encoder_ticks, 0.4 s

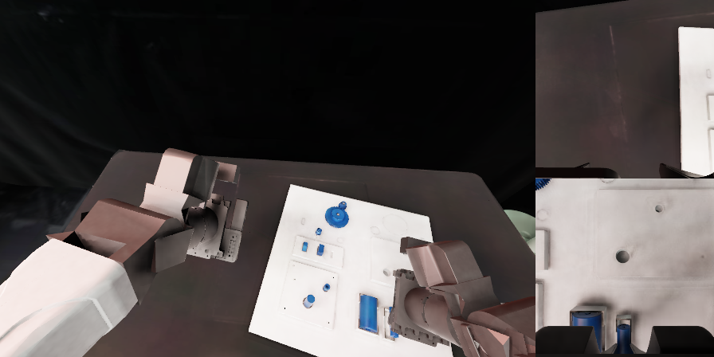R joints 14 83 52 -41 10 26, 260 -196 48, 34 -9 -94, -24 -97 0, 11. L joints -15 93 76 -40 -3 -4, 369 157 125, 54 -9 -84, -18 -98 -1, 74. Camera 192 55 550, 63 0 -78, 4 -100 2
2209,2987,2635,1581,2157,2349,11,1873,3104,2908,1595,2009,2004,74

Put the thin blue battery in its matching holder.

2209,2987,2635,1581,2157,2349,0,1955,3007,2860,1566,2035,2029,74
